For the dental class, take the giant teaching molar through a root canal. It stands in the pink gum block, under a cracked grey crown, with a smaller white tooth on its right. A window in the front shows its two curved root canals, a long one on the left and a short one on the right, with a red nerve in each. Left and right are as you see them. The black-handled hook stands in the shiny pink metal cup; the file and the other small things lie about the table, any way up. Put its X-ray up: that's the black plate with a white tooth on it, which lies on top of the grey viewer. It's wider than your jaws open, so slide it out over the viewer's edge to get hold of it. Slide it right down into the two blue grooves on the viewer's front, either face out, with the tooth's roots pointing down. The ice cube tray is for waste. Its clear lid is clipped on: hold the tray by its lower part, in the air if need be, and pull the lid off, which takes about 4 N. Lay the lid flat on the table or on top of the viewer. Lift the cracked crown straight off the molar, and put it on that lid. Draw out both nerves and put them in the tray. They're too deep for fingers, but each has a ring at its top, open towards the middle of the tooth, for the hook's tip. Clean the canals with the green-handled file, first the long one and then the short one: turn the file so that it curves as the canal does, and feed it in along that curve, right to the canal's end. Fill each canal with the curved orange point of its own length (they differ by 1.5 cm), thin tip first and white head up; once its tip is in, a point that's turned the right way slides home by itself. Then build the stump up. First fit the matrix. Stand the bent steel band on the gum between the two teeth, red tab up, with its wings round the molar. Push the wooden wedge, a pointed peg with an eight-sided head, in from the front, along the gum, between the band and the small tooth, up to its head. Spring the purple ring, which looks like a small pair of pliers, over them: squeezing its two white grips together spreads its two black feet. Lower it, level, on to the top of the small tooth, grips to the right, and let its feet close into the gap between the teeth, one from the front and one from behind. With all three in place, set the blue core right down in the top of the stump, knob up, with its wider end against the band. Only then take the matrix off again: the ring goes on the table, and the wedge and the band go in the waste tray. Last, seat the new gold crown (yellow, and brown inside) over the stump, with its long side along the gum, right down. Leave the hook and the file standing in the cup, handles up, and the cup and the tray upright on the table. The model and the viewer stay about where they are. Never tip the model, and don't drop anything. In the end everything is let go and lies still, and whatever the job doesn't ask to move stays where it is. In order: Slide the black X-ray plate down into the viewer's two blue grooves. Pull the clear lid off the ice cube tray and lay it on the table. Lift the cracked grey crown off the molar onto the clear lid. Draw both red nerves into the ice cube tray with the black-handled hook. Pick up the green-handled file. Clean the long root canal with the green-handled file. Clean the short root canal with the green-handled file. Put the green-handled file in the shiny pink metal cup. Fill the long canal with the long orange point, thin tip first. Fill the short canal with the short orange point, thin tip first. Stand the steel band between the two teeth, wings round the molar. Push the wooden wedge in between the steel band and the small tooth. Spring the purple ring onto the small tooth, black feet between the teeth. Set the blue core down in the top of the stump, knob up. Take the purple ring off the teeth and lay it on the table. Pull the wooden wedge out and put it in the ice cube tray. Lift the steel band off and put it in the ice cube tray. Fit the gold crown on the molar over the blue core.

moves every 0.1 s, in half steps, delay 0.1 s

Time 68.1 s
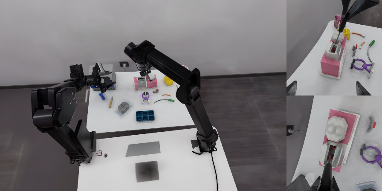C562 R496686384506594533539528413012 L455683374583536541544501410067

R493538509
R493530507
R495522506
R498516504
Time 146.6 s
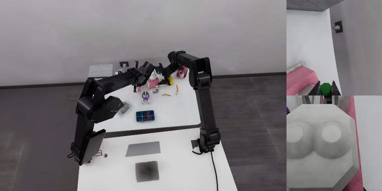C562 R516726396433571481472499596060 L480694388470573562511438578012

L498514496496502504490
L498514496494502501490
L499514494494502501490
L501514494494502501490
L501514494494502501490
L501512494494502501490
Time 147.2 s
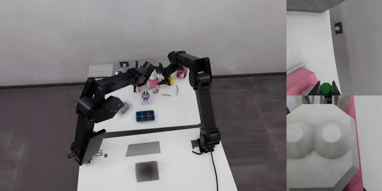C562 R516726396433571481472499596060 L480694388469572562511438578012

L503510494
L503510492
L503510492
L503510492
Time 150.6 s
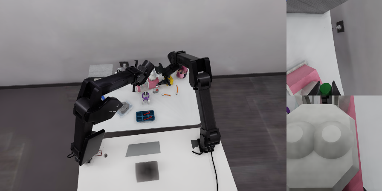C562 R516726396433571480472500596060 L480690386471574561512440579012

L495496506
L498498504
L498498504
L498498502
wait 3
L500508502500502498490
L502518502
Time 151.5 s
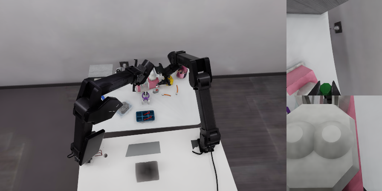C562 R516726396433571480472500596060 L479690386471573562511438578011

L504520500
L504518498
L504516500
L502512500
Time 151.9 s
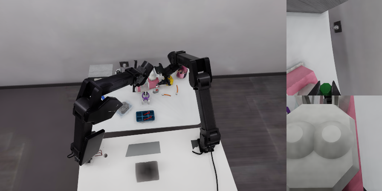C562 R516726396433571480472500596060 L479691386471573562510438577012

L502510498
L504510498
L504508498
L502508498
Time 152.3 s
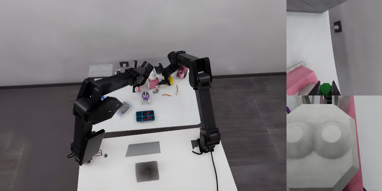C562 R516726396433571480472500596060 L479692386471573562510438577012

L502506498
L502506498
L502504498
L502504498
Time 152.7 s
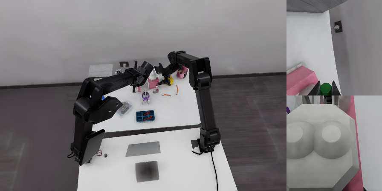C562 R516726396433571480472500596060 L479692387471573562511438578012

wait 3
L500504496
L498506496
L500504496
L502498500
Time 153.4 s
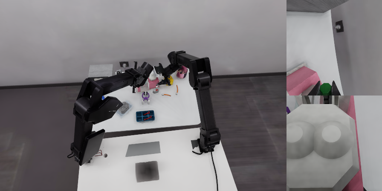C562 R516726396433572480472500596060 L479694386471573561511439578012

hold
L502498500
L502500500498500500490
L502502500
L502506500
L502510500
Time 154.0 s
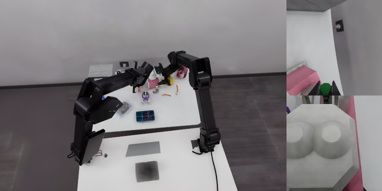C562 R516726396433572480472500596060 L480694386472574561511439579012

L502512502498500502490
L502512502
L500512500
L502514500498500502490
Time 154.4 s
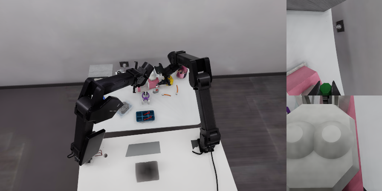C562 R516726396433572480472500596060 L480694387471574561512439579011

L502512498
L504512498
L504512496
L504512496
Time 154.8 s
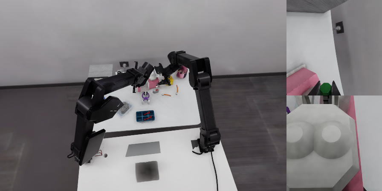C562 R516726396433572480472500596060 L480695387470573561512439578012

L504512496
L504512496
L504512496
L504510496
L504508496
L506508497
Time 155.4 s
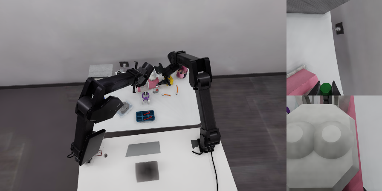C562 R516726396433572480472500596060 L479695387469573561512439578012

L506508497
L507506495
L509506495
L509506495
L507506495
L507506495
L509506495
L505494494498502498490
L503484492500500496490
L503474492
L501464494
L494450497
L488444499506500505490
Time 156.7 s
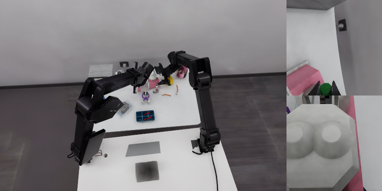C562 R516726396433572480472500596060 L481694386472576559510441580012

L484444502508498505490
L481442506509496507490
L481446508509496507490
L481448508509496507490
